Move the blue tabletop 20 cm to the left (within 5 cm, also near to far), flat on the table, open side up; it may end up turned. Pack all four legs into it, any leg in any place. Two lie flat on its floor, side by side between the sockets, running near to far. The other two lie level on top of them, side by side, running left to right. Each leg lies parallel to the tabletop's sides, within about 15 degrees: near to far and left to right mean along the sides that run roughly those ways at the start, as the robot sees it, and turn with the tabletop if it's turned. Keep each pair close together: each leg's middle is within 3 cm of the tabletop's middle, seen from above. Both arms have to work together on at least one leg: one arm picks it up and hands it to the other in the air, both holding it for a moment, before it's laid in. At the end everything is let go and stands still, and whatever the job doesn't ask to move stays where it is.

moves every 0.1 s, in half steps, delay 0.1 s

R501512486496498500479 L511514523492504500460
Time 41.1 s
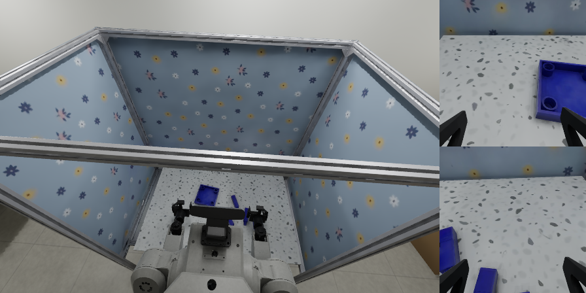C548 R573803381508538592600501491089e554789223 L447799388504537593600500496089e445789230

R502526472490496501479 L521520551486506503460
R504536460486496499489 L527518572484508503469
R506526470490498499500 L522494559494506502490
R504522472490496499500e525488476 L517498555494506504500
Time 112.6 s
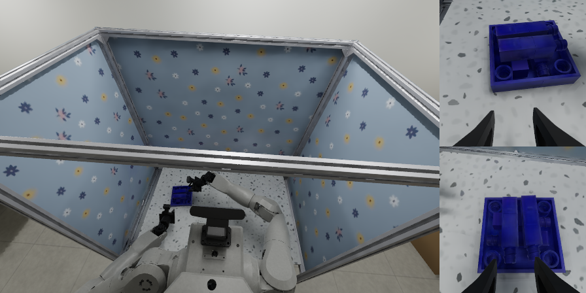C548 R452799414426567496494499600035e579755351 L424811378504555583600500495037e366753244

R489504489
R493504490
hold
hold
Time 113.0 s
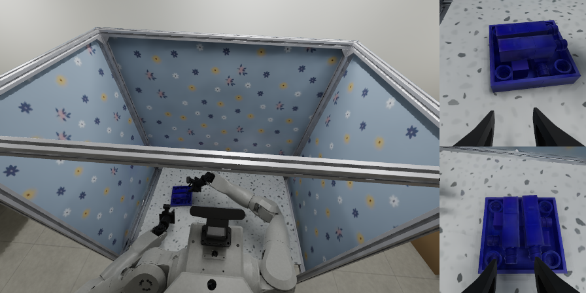C548 R451800412426567496494499600035e578756350 L424811378504555583600500495037e366753244

hold
hold
hold
hold
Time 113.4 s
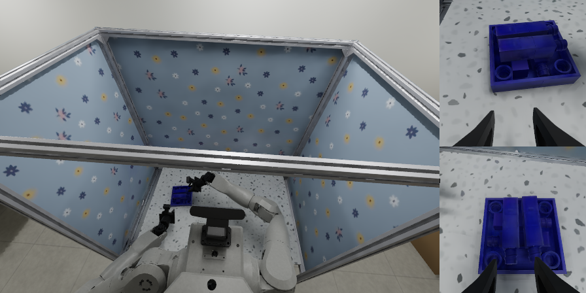C548 R451800412426567496494499600035e578756350 L424811378504555583600500495037e366753244

hold
hold
hold
hold
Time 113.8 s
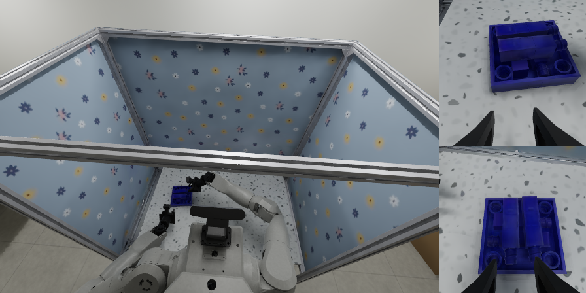C548 R451800412426567496494499600035e578756350 L424811378504555583600500495037e366753244

hold
hold
hold
hold
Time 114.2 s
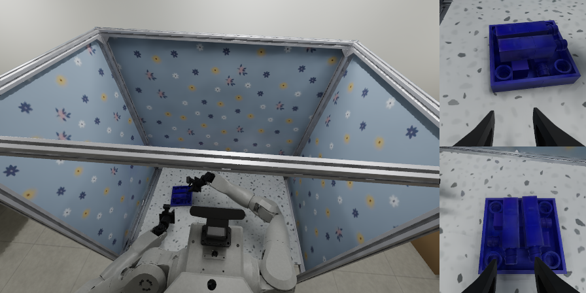C548 R451800412426567496494499600035e578756350 L424811378504555583600500495037e366753244

done
